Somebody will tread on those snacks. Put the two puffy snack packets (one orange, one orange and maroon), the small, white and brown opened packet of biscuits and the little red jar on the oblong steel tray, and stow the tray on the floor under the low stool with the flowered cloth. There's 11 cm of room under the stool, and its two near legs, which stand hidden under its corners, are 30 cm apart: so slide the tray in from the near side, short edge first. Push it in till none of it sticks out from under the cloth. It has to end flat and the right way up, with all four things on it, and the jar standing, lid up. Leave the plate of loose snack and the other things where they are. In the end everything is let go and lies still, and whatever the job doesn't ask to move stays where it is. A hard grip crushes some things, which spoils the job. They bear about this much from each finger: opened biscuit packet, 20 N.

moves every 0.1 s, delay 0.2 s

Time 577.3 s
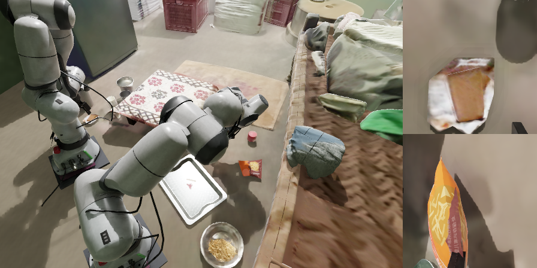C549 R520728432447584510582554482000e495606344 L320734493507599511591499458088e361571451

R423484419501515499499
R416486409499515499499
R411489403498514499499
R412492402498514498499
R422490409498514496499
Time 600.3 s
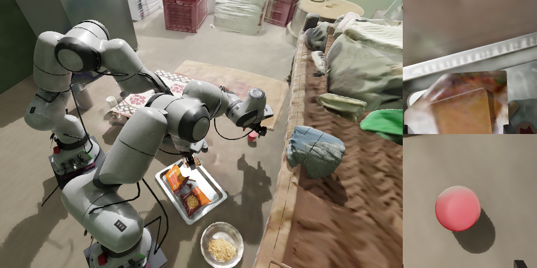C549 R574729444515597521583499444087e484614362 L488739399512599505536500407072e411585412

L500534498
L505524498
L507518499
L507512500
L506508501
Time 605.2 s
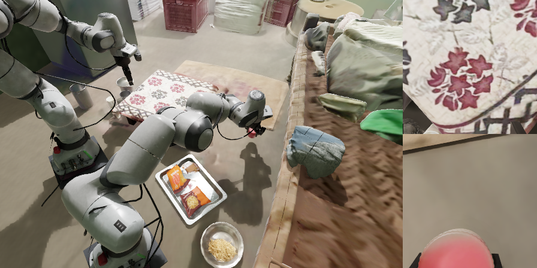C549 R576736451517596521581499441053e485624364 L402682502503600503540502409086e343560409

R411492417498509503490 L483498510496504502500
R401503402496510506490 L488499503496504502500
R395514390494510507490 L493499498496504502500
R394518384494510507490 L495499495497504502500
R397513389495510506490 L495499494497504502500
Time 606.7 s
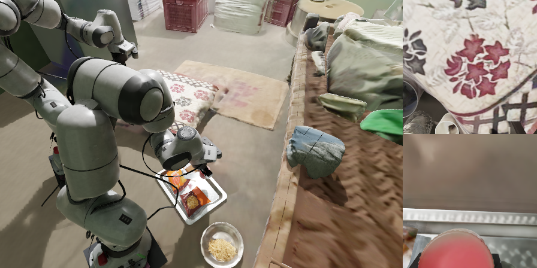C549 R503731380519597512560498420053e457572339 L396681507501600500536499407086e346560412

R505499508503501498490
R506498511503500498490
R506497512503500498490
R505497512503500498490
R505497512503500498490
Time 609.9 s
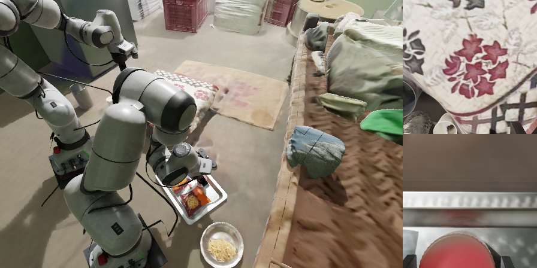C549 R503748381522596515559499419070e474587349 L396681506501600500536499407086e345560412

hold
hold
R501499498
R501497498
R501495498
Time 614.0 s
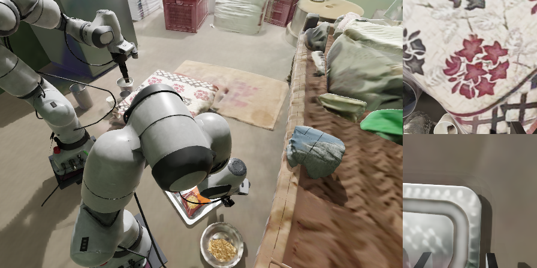C549 R522746355489599512561517422047e489580313 L396681506501600500537499407086e345560412

R506515500499502497500
R506511500499502497500
R505508499499501497500
R504507499499501498500
R504505498498501498500
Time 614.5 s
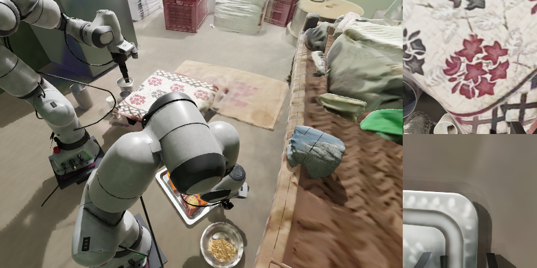C549 R522752355489599513560517422047e495585315 L396681506501600500537499407086e345560412

R504504498498501498500
R504502498498501498460
R503502498499502498460
R503501498499502498460e498500506
R502501497499502498468
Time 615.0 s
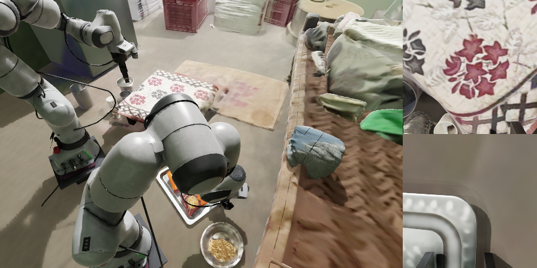C549 R523752356489599513561517422034e495586315 L396681506501600500537499407086e345560412

R501501498499501498477
R501501498499501498479
R501501498499501498479
R501501498499501498479
R501501498
R501501498
R501501498
R501501498
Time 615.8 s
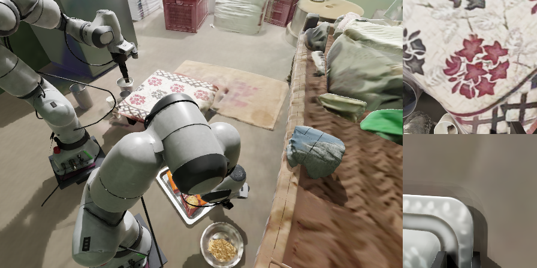C549 R523752356489599513561517422023e495586315 L396681506501600500536499407086e345560412

R501501497
R501501497
R501501497
R501501497
R501501497
R501501497
R501501497
R500497498498502498490
R500493499498502497490
R500488499497502497490
R500483499496502496490
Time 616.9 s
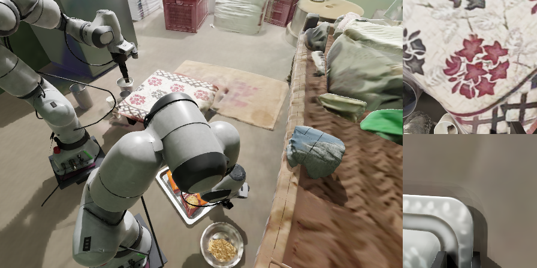C549 R523752356490599512561516422023e494586317 L396681506501600500536499407086e345560412

R495481500496501496490
R491480501496501496490
R480482503497499497490
R472485505498498497490
R460488507498500498490
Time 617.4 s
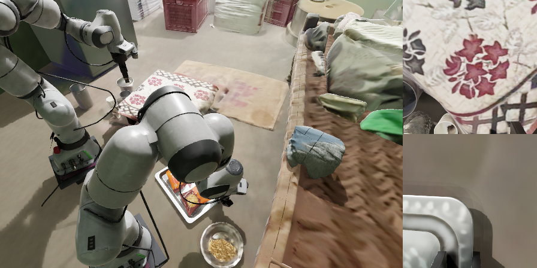C549 R521750358492599509562512423023e491584322 L396681506501600500536499407086e345560412

R453489507
R448490508499504499490
R446489508499505498490
R445489508500508498490
R445488508500510498490
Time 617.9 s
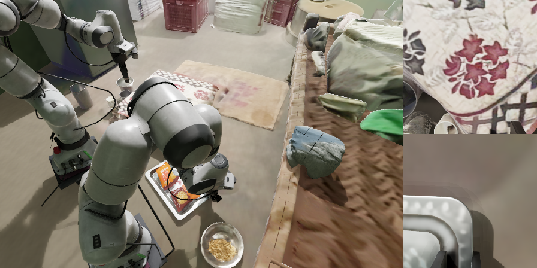C549 R507750362492599508562511422023e486582327 L396681506501600500536499407086e345560412

R445488508500512499490
R447488507500513499490
R448489507500514498490
R449489506500515498490
R448490507499515498490
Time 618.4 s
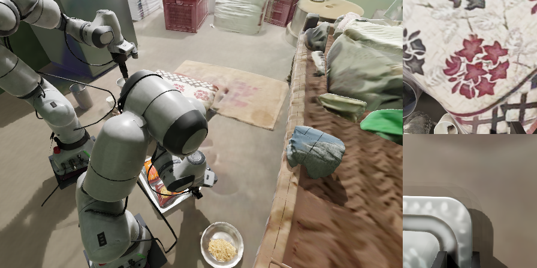C549 R485749367494599509551511415022e480581334 L396681506501600500536499407086e345560412

R448491507500516499490
R449493508500516499490
R449494508500516499490
R450496509500517499490
R450497511500518499490
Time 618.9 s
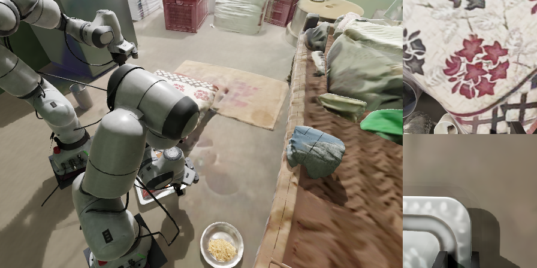C549 R468748370496599509537510408022e474581341 L396681506501600500536499407086e345560412

R454498511500517499490
R459499511500515499490
R469499510500513499490
R476500509500511500490
R486500507500508500490
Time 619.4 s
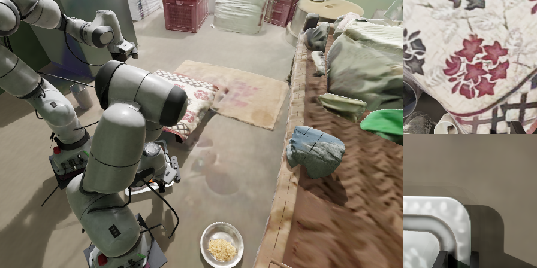C549 R451747374498600509520510403021e467583350 L396681506501600500536499407086e345560412

R494500504500506500490
R498500502500504500490
R499499501500504500490
R499499501500504500490
R499499501500504500490
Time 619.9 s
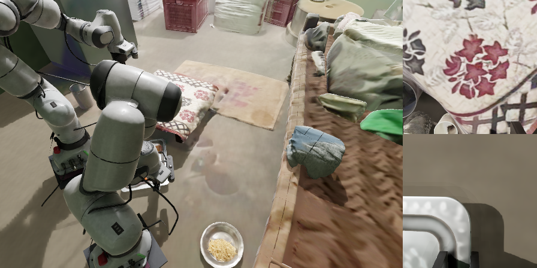C549 R448747376498600509516510402021e464584352 L396681506501600500536499407086e345560412

R500499500500503500490
hold
hold
hold
hold
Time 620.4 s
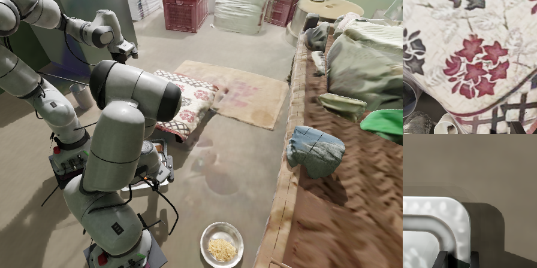C549 R447747376498600509514510401021e464584352 L396681506501600500537499407086e345560412

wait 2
R498500501500499500490
R495499504500498500490
R488499510500499500490
R482500516500500500490
R471500522500506500490
R463500525500511500490
R457500527500516501490
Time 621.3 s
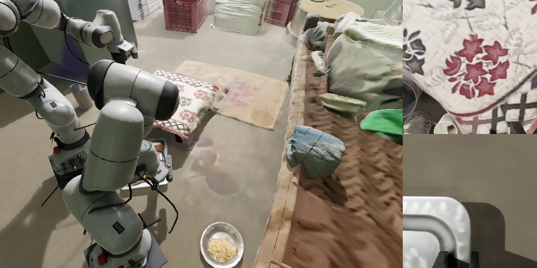C549 R444747379500600510509510401021e458584355 L396681506501600500537499407086e345560412

R455501527500520502490
R461501531500520502490
R468502536500520502490e444498506
R480503542500515502490e435496500
R489502548501512502490
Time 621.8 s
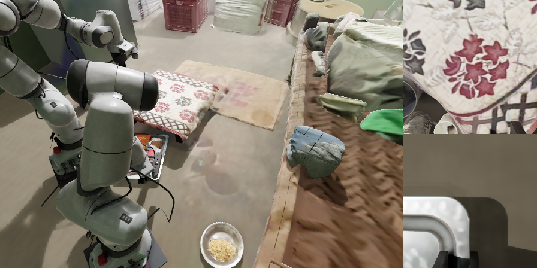C549 R432747387503600509486509401021e444585359 L396681506501600500537499407086e345560412

R495499550502507502490
R498495543502503503490e439491480
R501493542501501502490e447492480
R500491540500501502490
R499491539500502502490
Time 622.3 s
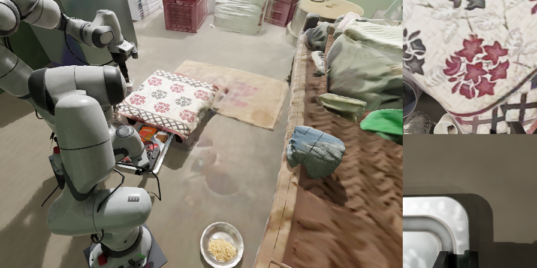C549 R431749403505599510472511404020e422586359 L396681506501600500537499407086e345560412

R499492541500503502490
R502494544499503502490
R505497546499503502490
R505499545499503501490
R505501544498503501490
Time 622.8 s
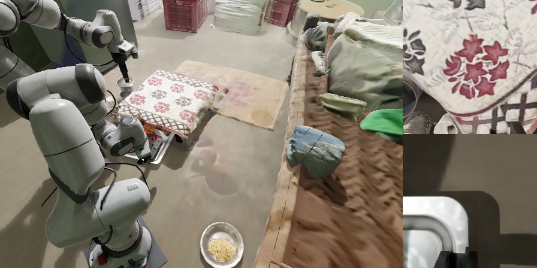C549 R432747416504599511466511407019e413587357 L396681506501600500537499407086e345560412

R505502542498503500490
R504503541499503500490
R504503540500503499490
R505503539501503498490
R506503538501502498490
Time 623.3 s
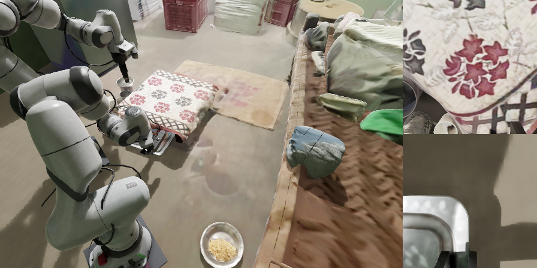C549 R434747430504599512459513410018e409591359 L396681506501600500537499407086e345560412

R506502535501501498490
R506501531501501498490
R505500525
R504499520
R503501514499497498490
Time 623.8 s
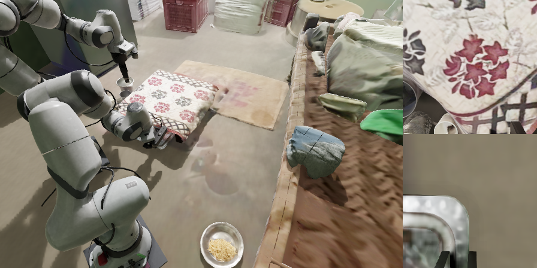C549 R436748442507598516454517413018e407597363 L396681506501600500537499407086e345560412

R501502509499495498490
R500503505499495499490
R500503504500495499490
R499501504501495498514
R498499504502495498512
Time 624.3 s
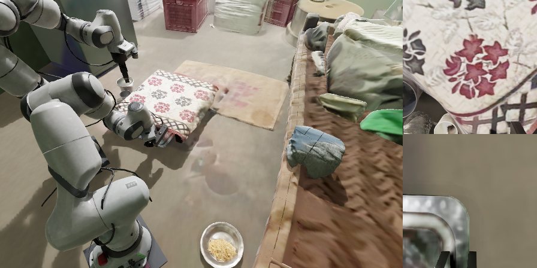C549 R437750444508598516454518413017e406599364 L396681506501600500537499407086e345560412

R498492505502495498520
R498485504502496498513
R495485500500487498505
R492486496499479497500
R487487491496465496500
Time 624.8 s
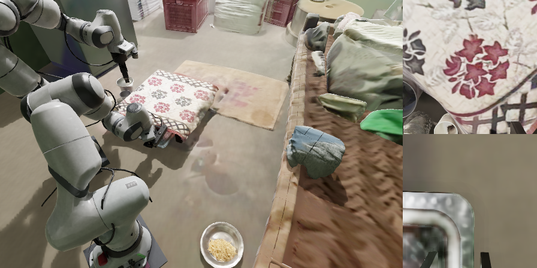C549 R436749445510598519456522413038e406600364 L396681506501600500537499407086e345560412

R483488486494455495500
R480489484493448495500
R481488483492445495500
R481488483492443495500
R481489484492442495500
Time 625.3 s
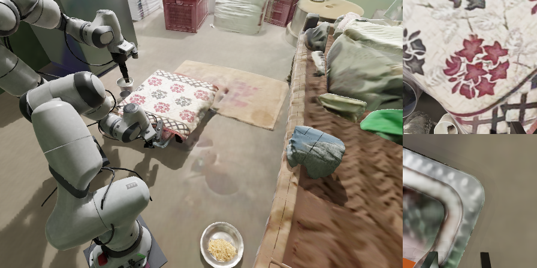C549 R431749442508598517504517402037e408597364 L396681506501600500537499407086e345560412

R480491484492443495505
R480492485492443495505
R481494485492447495507
R483495486492451495500
R486495487492459496505
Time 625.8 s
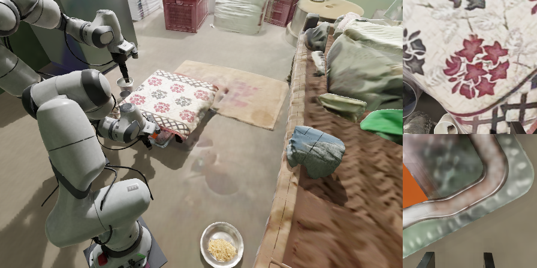C549 R423750439506599514565507424043e412595363 L396681506501600500537499407086e345560412

R489495488492465497500
R494498491494476498500e512494500
R499502495495484499500
R503503499496490500500
R506504502497493500500
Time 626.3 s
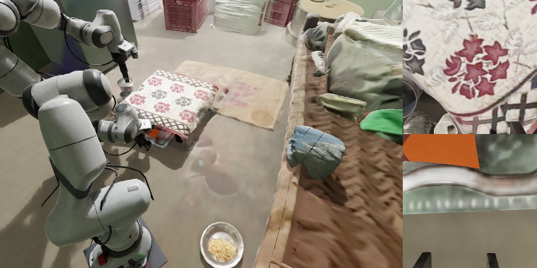C549 R419751437506599511588500452048e413595364 L396681506501600500537499407086e345560412

R504503503497494500500
R502503502497494500500
R500502501497494500500
R500501500497494499500
R501501500497494499500
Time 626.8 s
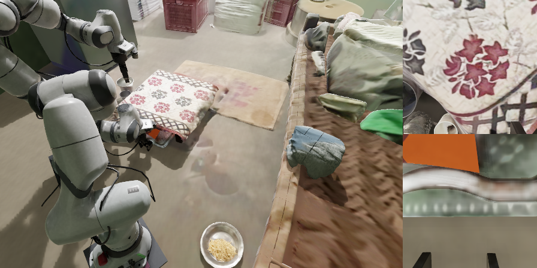C549 R420752437505599511588501452048e415595365 L396681506501600500537499407086e345560412

R501500499497494499500
R502500500498495500500
R502500500499497500500
hold
hold
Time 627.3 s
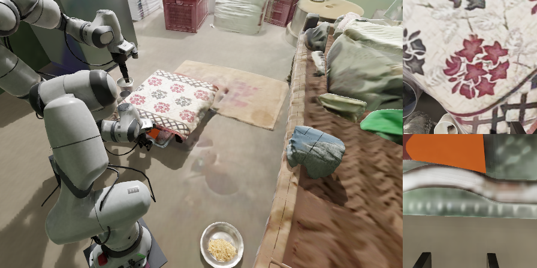C549 R421752438505599509590499456048e416595365 L396681506501600500537499407086e345560412

R498500499
R498500499
hold
hold
hold
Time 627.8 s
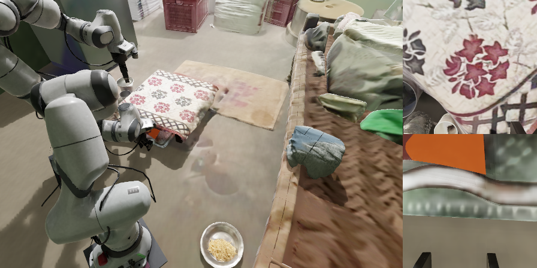C549 R420752437505599509590499457048e416595365 L396681506501600500537499407086e345560412

hold
R503501504499499500500
R505502508497497499500
R507504513497497499500
R508505517498497499500
R509506518
R510507518
R510506519501499499500
